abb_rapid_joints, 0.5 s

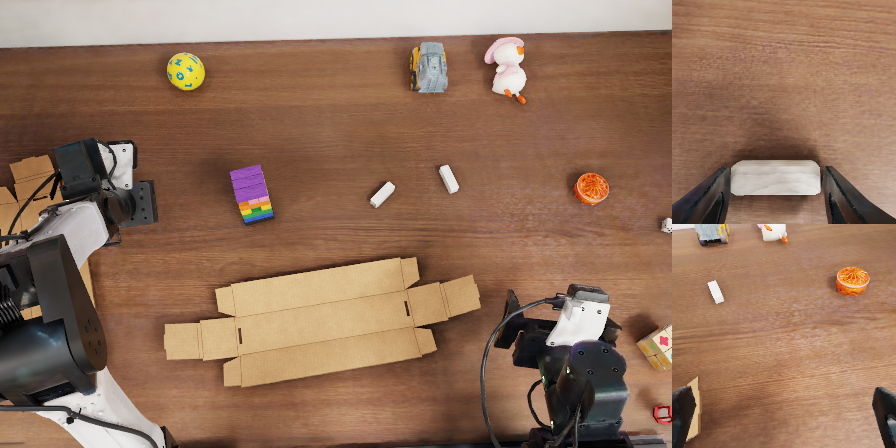R joints 2 4 7 -31 8 7, 212 -267 117, 88 -11 -47, -15 -99 -4, 100. L joints 15 114 62 -8 6 11, 434 350 16, 50 3 -86, 6 -100 0, 54. Camera 33 30 896, 37 -1 -93, -3 -100 0
T_ROB_R: MoveAbsJ [2.2,4.3,7.2,-30.7,8.3,6.8], vmax, fine, tool0;
T_ROB_R: g_MoveTo 99.6;
T_ROB_L: MoveAbsJ [14.6,113.6,61.8,-8.2,5.6,10.9], vmax, fine, tool0;
T_ROB_L: g_MoveTo 53.5;

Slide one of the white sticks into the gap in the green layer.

T_ROB_L: g_MoveTo 40.7;
